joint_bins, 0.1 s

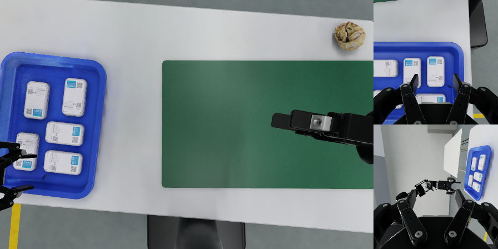R joints 34 -46 32 80 -54 47 37, 323 -93 367, 14 99 -7, 0 -7 -100, 76. L joints -67 68 33 -86 -25 -16 32, 194 381 149, -2 -34 -94, -100 7 0, 67. Camera 307 31 695, 1 1 -100, 4 -100 -1

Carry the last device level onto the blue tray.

128 128 128 128 128 128 128 220 128 128 128 128 128 128 128 192
